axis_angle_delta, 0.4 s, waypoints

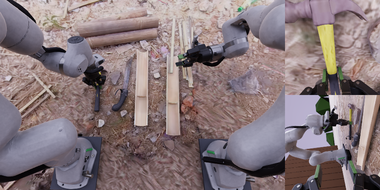R 463 -150 183, -26 97 0, 0 0 -100, 60. L 380 315 22, -18 -2 -98, 9 -100 0, 25. Camera -22 19 858, 39 2 -92, 2 -100 -2

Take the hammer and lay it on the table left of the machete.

right position: 0.0 0.1 0.0; rotation: -0.08 -1.00 -0.06 0.3; gripper: 6.0
left position: 0.2 0.0 -0.7; rotation: 0.49 -0.87 0.05 0.4; gripper: 6.0
